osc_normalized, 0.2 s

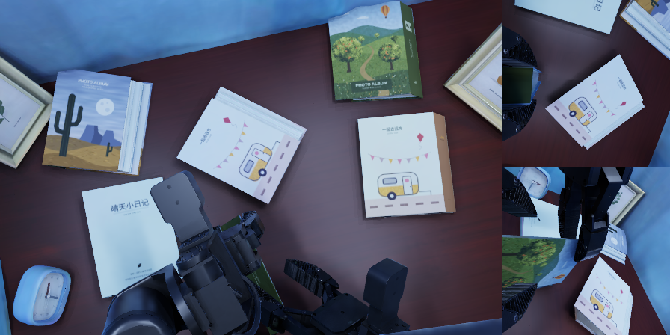R 148 24 139, 64 55 -53, 15 -78 -61, 79. L 229 57 133, 33 -15 -93, 20 -96 22, 39. Camera 166 45 950, 18 -4 -98, -24 -97 0

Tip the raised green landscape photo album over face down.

[-0.008, 0.047, -0.058, -0.043, 0.077, 0.059, -0.51, 0.004, -0.004, 0.000, -0.011, 0.001, -0.012, 0.41]
